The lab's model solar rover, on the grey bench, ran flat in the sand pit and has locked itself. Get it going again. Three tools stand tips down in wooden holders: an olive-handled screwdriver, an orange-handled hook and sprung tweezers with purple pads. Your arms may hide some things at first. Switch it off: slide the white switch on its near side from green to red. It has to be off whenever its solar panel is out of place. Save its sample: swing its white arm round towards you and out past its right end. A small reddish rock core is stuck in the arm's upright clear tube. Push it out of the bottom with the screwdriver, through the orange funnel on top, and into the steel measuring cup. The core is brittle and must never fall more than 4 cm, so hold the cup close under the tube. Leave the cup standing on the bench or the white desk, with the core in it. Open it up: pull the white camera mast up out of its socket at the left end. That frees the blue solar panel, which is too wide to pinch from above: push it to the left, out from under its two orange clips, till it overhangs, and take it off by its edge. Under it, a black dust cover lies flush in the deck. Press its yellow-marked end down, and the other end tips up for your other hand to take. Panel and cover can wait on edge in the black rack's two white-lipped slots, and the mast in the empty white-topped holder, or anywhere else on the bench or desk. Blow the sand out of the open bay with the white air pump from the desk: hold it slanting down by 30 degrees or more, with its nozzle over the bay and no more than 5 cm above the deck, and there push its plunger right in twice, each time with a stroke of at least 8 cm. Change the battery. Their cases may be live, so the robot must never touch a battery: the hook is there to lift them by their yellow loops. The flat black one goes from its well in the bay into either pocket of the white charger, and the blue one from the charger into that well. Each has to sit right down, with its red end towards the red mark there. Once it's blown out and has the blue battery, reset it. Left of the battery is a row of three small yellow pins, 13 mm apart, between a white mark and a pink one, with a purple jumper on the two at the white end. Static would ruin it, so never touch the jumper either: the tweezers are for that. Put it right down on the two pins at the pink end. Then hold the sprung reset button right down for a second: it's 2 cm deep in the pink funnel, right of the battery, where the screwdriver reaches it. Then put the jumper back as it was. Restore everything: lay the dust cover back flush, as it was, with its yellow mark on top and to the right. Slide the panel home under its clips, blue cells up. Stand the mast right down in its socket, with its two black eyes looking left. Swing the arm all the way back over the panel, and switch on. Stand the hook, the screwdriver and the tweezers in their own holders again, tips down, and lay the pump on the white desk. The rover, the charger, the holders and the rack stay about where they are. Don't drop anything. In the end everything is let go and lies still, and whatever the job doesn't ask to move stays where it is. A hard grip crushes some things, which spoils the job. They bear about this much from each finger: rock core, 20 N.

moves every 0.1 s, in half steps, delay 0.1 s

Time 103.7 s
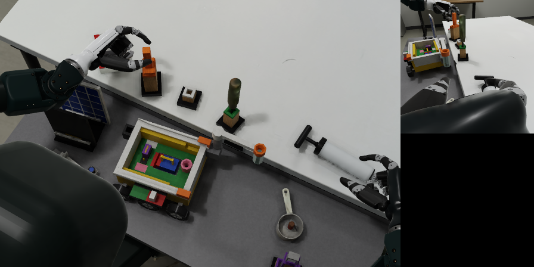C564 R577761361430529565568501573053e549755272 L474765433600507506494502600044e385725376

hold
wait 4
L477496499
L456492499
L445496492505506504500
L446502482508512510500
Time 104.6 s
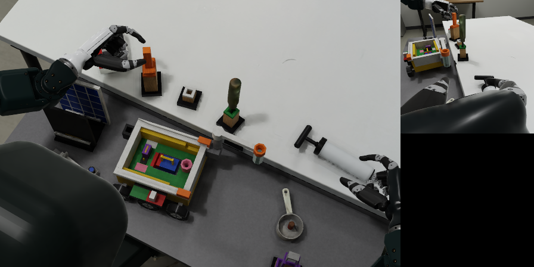C564 R577761361430529565568501573053e549755272 L469763432600508504496500600044e381722376

L462504457515528519500
L476502440525542528500
L491502430528550530500
L504498425533556530500e483474498
L523502418532558528500e499482503
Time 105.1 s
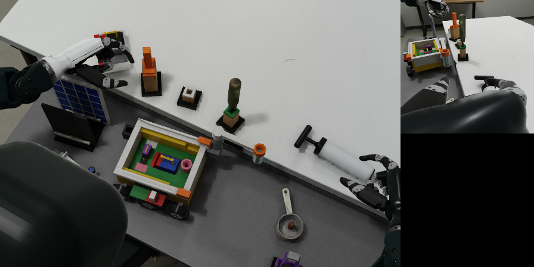C564 R577761361430529565568501573053e549755272 L464766416589535471536482591044e374716375

L534504417531556526500
L546506415533558527500
L553506415535560526500
L565508411536560523500
L568508409538560522500e563494522
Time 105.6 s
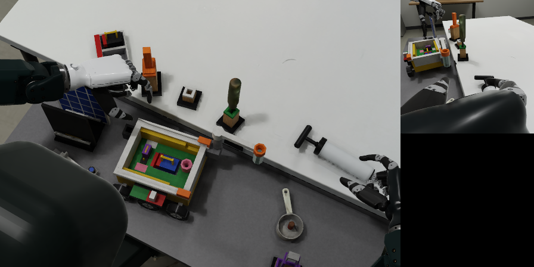C564 R577761361430529565568501573053e549755272 L475771393550571450584475548044e383711379

L572510407540558519500e571500520
L575510408540558514500
L577512404544558512500
L579514403547558510500
L581514395549558505500
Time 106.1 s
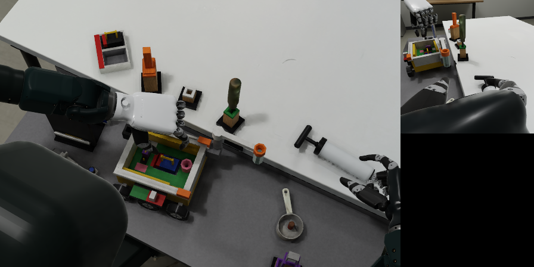C564 R577761361430529565568501573053e549755272 L490775374519592465598479497044e400711382

L582514392548556501500e609512499
L583516385548554496500e612522488
L585518382548554492500
L586522374550550488500
L586522372550546483500
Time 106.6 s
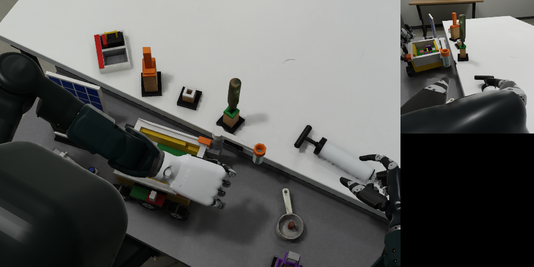C564 R577761361430529565568501573053e549755272 L510780350516599507584490447044e427716378

L589522368547540481500e614566437
L590522374547532478500e603584422
L593524379543508474500
L597524382542492469500
L586516404533476473500e581604358
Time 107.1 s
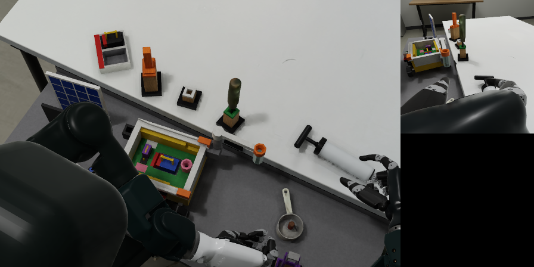C564 R577761361430529565568501573053e549755272 L534783326540579547574503433044e453730360

L572512428525462475500e555604352
L542512461512462484500
L522512474503474494500
L513502486500488496500e500530459
L503502498e490522483
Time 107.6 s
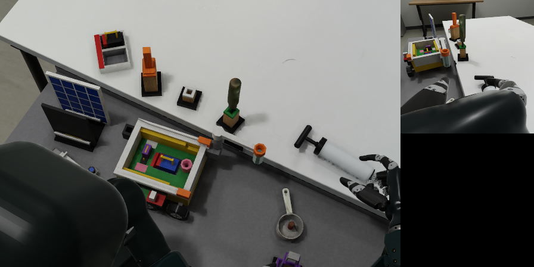C564 R577761361430529565568501573053e549755272 L546783316537565566588499452044e464745336

L497508499
L498504501
hold
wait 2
L504508511500500500505
L507514521500500500505
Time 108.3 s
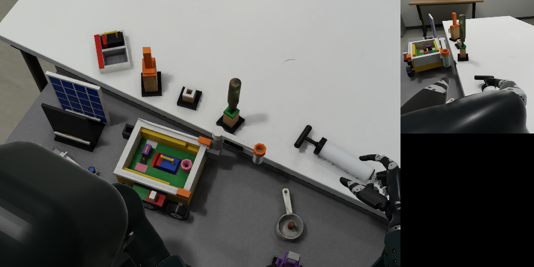C564 R577761361430529565568501573053e549755272 L546785316536566566588499453045e463748335

L503512521
L503512517e478528494
L507512512e476532490
L499522514496496505500
L499514510
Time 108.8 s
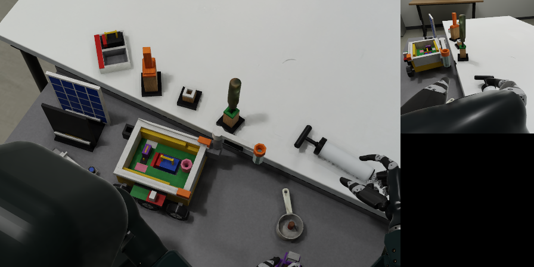C564 R577761361430529565568501573053e549755272 L547788321535566566588500453046e460752334

L502508508
L504510507e489516492
L506512510e488518491
L501516511
L499510507
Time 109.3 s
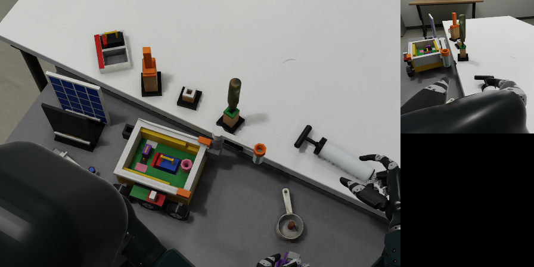C564 R577761361430529565568501573053e549755272 L548790323535566566588500453046e459753333

hold
hold
hold
hold
L500500500499500498471
L500500500499500498471
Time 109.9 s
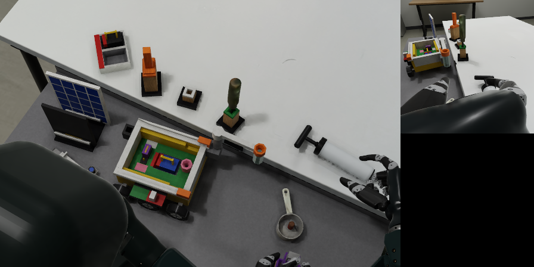C564 R577761361430529565568501573053e549755272 L548790323535566566588500453035e458754333

L500500500500500500489
hold
hold
hold
L500478500
L500456500
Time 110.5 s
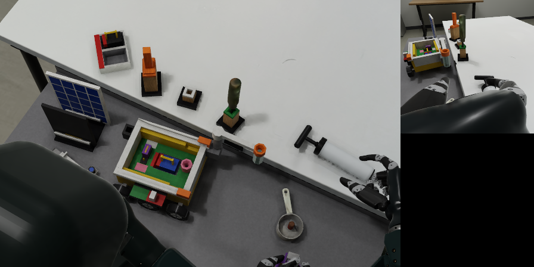C564 R577761361430529565568501573053e549755272 L548790323535566566588500453022e458753334

L503440501
L504438503
L495446519497504499500
L484452537493506499500
L463464573485510502500e444482588
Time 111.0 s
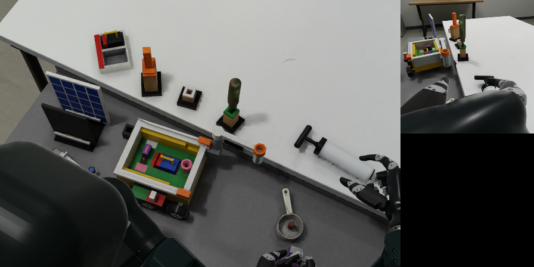C564 R577761361430529565568501573053e549755272 L546777326537570561586498450022e454748345

L448472595480514504500e418476608
L433476613480510504500
L428474613482506505500
L426472605483506507500
L426470601483504507500
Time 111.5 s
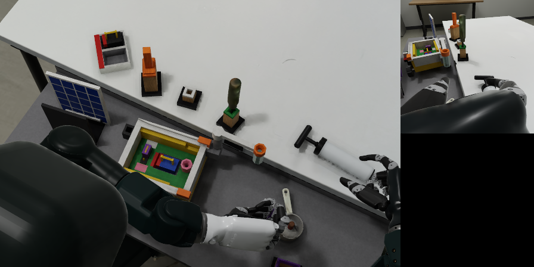C564 R577761361430529565568501573053e549755272 L531773346537582543582493443022e437740365

L420468599486502508500
L417470594489502509500e408422565
L413472590493500508500e409416555
L412472593499498510500
L408480586499496510500
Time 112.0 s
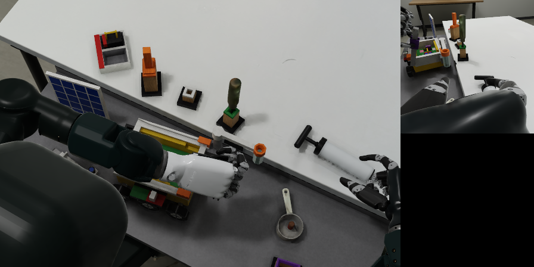C564 R577761361430529565568501573053e549755272 L509767369530590532581493442022e412724379

L406482582500496509500
L404488579501492506500e411436513
L406488578504490503500e412438506
L403494577506488499500
L399500574505486497500
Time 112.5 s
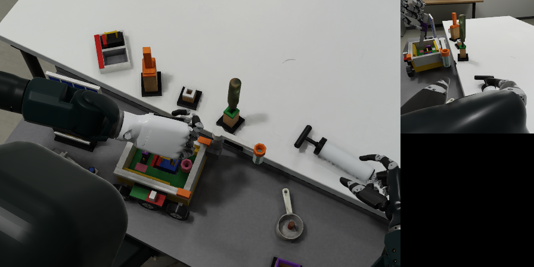C564 R577761361430529565568501573053e549755272 L486764387527590535585495447022e392714381

L413514558503486498500
L430522546503488498500
L464532522501494497500
L487544505e498514497
L496532497e507508501
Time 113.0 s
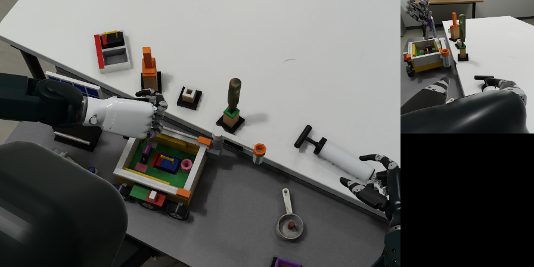C564 R577761361430529565568501573053e549755272 L475770395526589538588495453022e380712378

L500514496
L503500498
L503498498
L503498498
L504498500
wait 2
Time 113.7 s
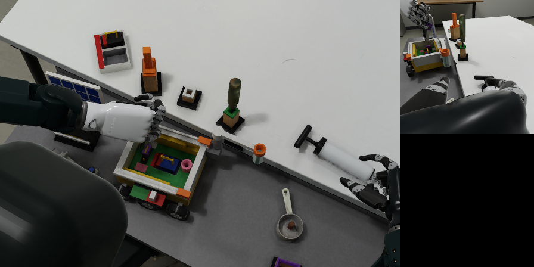C564 R577761361430529565568501573053e549755272 L475772394525589537588495453022e381713378

hold
hold
L500500500500500500513
L500500500500500500513
L500500500500500500506
hold
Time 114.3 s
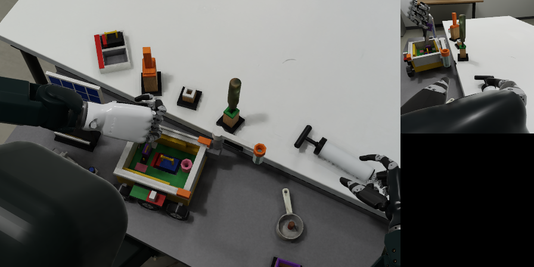C564 R577761361430529565568501573053e549755272 L475772394526589538588495453027e381713378

hold
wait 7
R478500519506494494496 L501508502499500498495
R459500537513486490500 L501518502498500497495
R423500563519480494500 L498522501
R402502580522478499500 L496526497
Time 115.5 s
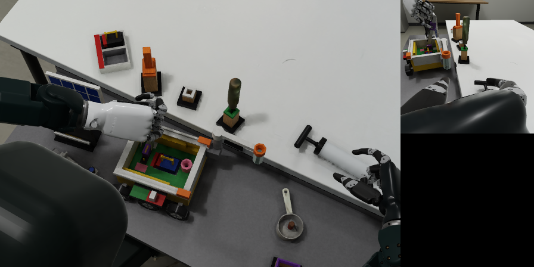C564 R568761369425526561560490579053e544756277 L476773395528588538588493452028e381715378

R388502590520484512500 L499522498
R384502592517490523500 L498522497
R379502595515494526500 L498522497
R379504595511498528500e434508558 L498522497
R383502590504502528500e432506551 L498516497
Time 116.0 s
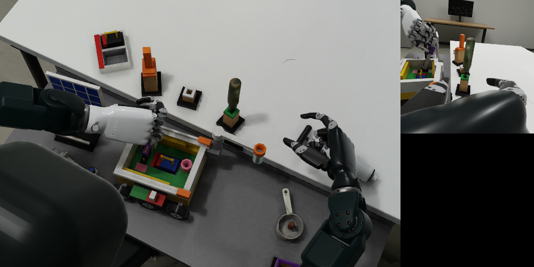C564 R542762391420504560560490580053e531758290 L476777395528588538588493452028e382717378

R390504582498504526500 L498510497
R414498564497504520500 L498504497
R432498547496504514500
R464498525499502507500 L499504498
R484498509
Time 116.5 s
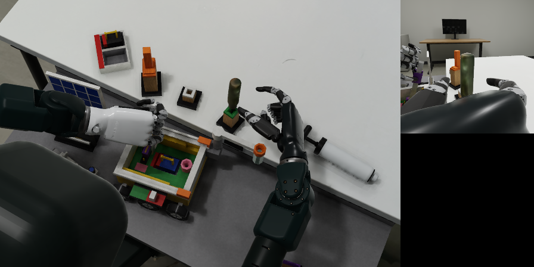C564 R526762402422495563563500578053e521759297 L476778395527589537588493453028e382718378

hold
hold
hold
R493498508 L500500500500502500488
R484496516 L502500499500500500488
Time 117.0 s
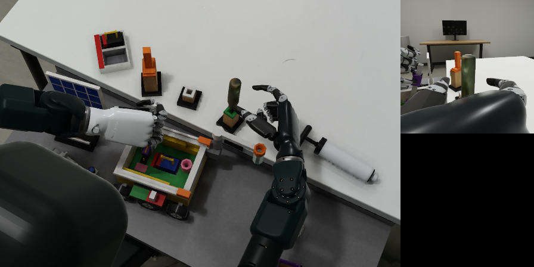C564 R526762402423495563563500578053e519758298 L476778395528589537587493452024e382718378

R477496520 L501498502501500502494
R471496521 L503498501500500500494
R471496521 L500500500500500500494
R471496518 L500500500500500500504
R482496512 L500490500
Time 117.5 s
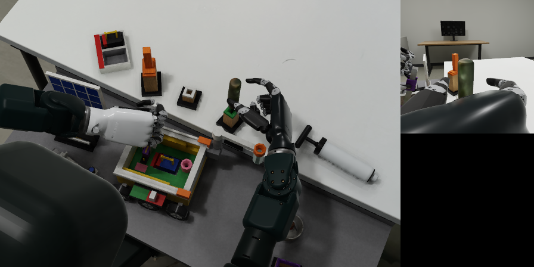C564 R522761407423495563563500577053e518757301 L476778395528589537587493452024e382718378

R491498505 L500480500
L499482503
L499482498
R500502500 L497482495
L498484497
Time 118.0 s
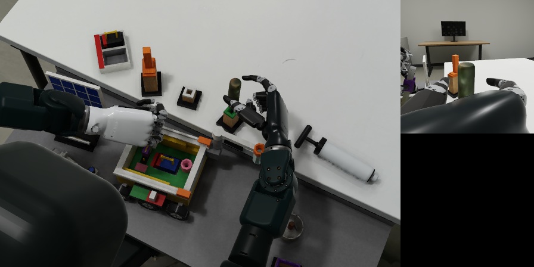C564 R521761407422494563563500578053e517757302 L476776394528589537587493452024e382717378

L494492494
L492496493
L491496489
L493498495
L496500500
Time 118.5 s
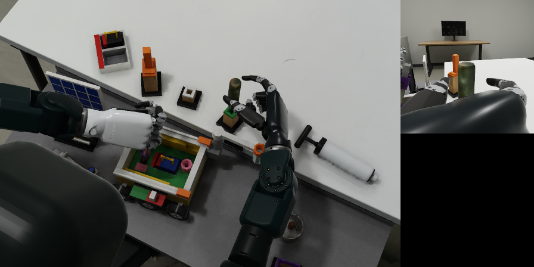C564 R520761407422495563563500578053e517757302 L475774391528589537587493451024e381716378

Re510500497 L496500505
Re510500497 L496498505
R503502498 L496498505
R506500499 L496498505
L497498502
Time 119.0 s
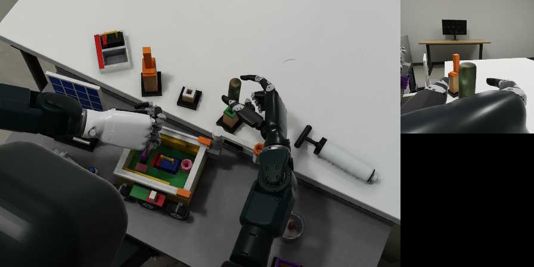C564 R520761408422496562563499578053e518757302 L475774392528589537587493452024e380716378

hold
hold
hold
hold
R500500500500500500460 L500502500
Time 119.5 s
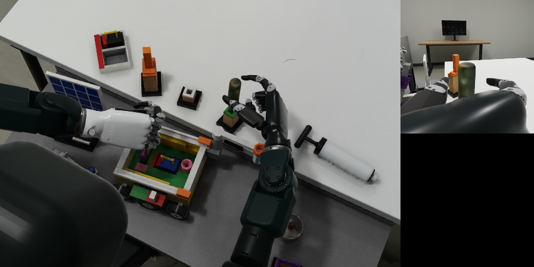C564 R520761408422495563563500578053e518757301 L475774392528589537587493452024e380716378

R500498500500500500460 L501504502
R500498500500500500476 L501504502
R500498500500500500481
R500500500500500500481 L502510499
R500500500500500500481 L503518496
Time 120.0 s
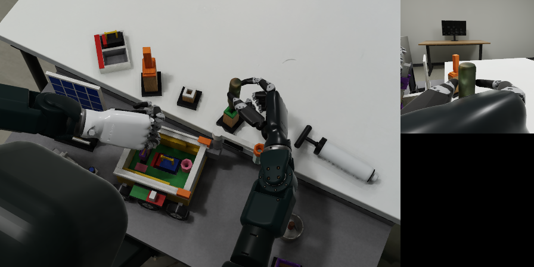C564 R520761408422495563563500578024e518757301 L474775392527589538588493453024e380716377

L501526497
L503526494
R500478500 L503518496
R499458498 L501510497
R497442499 L501504497
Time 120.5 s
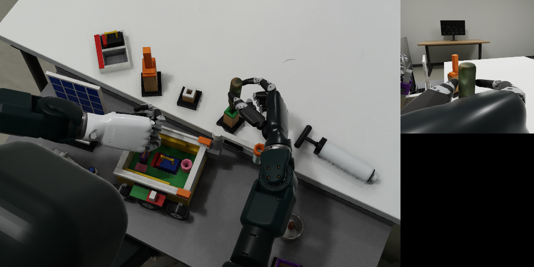C564 R521758407423496564564502577024e518756302 L474778392527589538588493453024e381718377

R498434501 L501504497
R497434502 L501504497
R497432502 L501504497
R475450489503492498490 L501504497
R454470475503486498490 L501504497
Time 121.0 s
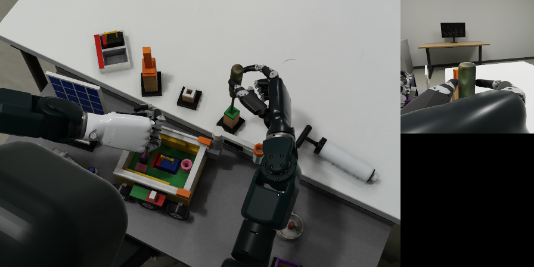C564 R518745406421495561561501579024e517758300 L475778392528588538588493453024e381718377

R423496449503478498490 L501502497
R401518429502470499490 L501502497
R398530408503480501490
R412532396503494501490
R434538406501510502490
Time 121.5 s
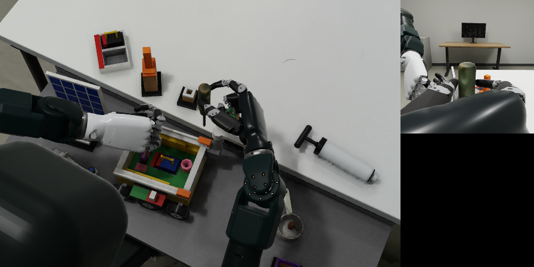C564 R499747388414496551551497586024e509766290 L475778392528588538588493453024e381718377

R456544421499520503490
R475548455500514504490
R488552482499504503490
R497532495
R499510498
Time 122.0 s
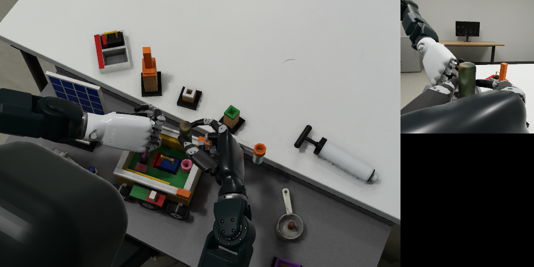C564 R495758380418496557557500582024e500773278 L475778392528588538588493453024e381718377

R497496499
R498494501
R498494501
R498494501
R498496501
R498496501
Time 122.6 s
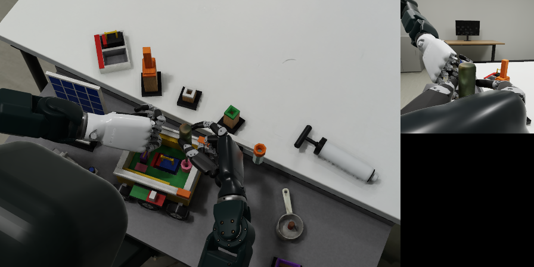C564 R495758380418495557557499582024e499773277 L475778392528588538588493452024e381719377

hold
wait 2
L500500500501500502514
L500500500500500500514
L500500500500500500505
L500494504
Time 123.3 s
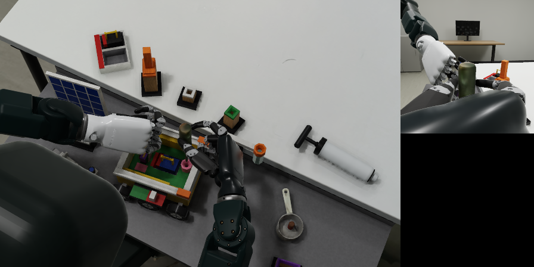C564 R495758380418495557557499582024e499773277 L474779391527589537587493452027e381719377

L500494504
L500496504
L497496506
L492496507
L494498506
L497498504
hold
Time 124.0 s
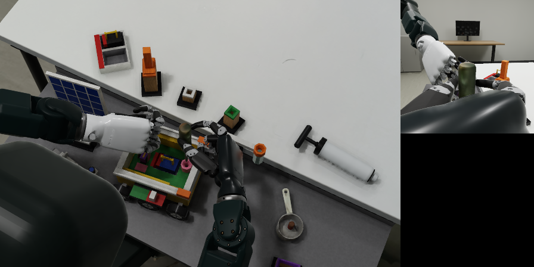C564 R495757380418495557557499582024e499773277 L474779392527589537588493452027e380718377

hold
R498510501 L498498501500500500495
R497520504498500501490 L500498500500500500495
R497534504
R500538500
R501530497
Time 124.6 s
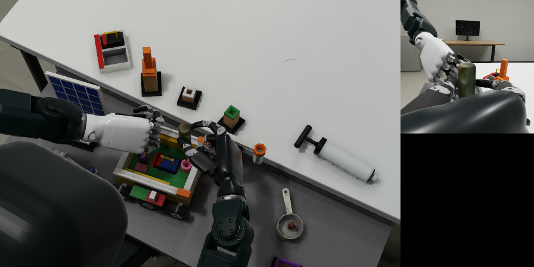C564 R494761381418495557557498582024e499773277 L474779392527589537588493452027e380718377

R501526497
R501524497
R501522497e515502489
R501518497e517502490
R501520497
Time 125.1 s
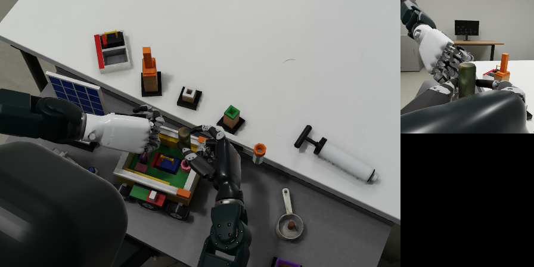C564 R494765380418495557557498582024e500773275 L474779392527589537588493452027e380718377

R502522499
R503522496
R503518496
R503514498
R503512498e510502494
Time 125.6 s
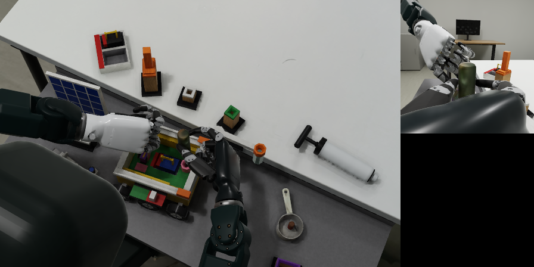C564 R494766381418495557557497582024e501774275 L474779392527589537588493452027e380718377

R503510498e512502493
R503510498
R503510498
R503510498
R503508498
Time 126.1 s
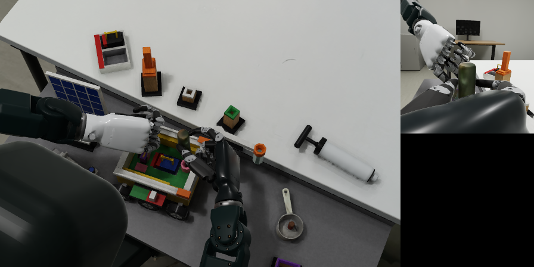C564 R494767381418494557557497582024e502774274 L474779392527589537588493452027e380718377

R503506498
R502506499
R502506499
R501506497
R499504498
R500504500
R500504500
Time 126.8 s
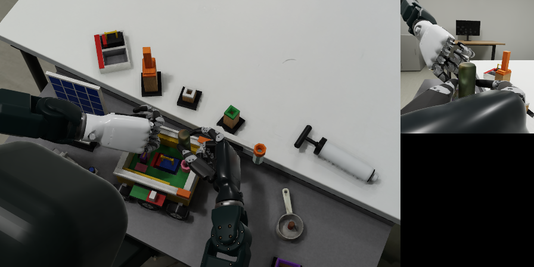C564 R494767381418494557557497582024e502774274 L474779392527589537588493452027e380718377

R499504498
R499504498
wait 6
R500506500
R500508500
R499508498
R499506498
R499508498
R499508498
R499506498
R500506500e510500497
R500508500e509500495
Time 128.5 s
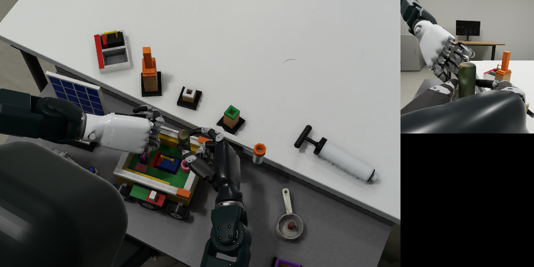C564 R494767380418494557557497582024e502774274 L474779392527589537588493452027e380718377

R499508498
R500506500
R500506500
R500506500
R500506500
R500506500
R502506499
R501486502 L505498497500500500488
R501464502 L513498495500500500488
R498444501 L511498496500500500494
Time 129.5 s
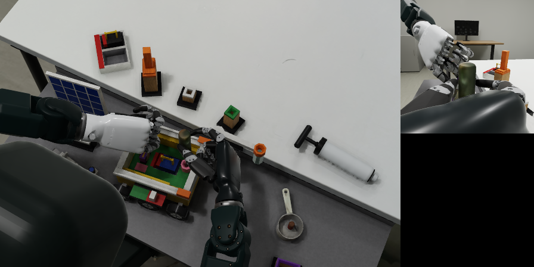C564 R494766380419495558558501581024e503774275 L474779392527589537588493452024e380718377

R497430502505498497490 L508498498502502499494
R495424503508496498490 L506498499502500499494
R494420506509494500490 L505498497499500498504
R496426521511476499490 L504488500
R496434534513458499490 L501478502
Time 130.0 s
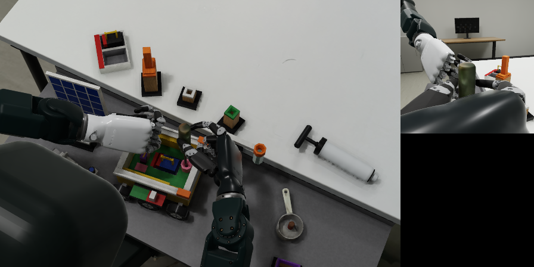C564 R493756381413496548548503587024e509769282 L474779392526589537588494452024e381718377

R527428570511464496490 L505474509
R551418595509478495490 L507476512
R574416601511504496490e546426598 L511484515
R589422594511526496490 L510490517
R588440575510538497490 L507496512
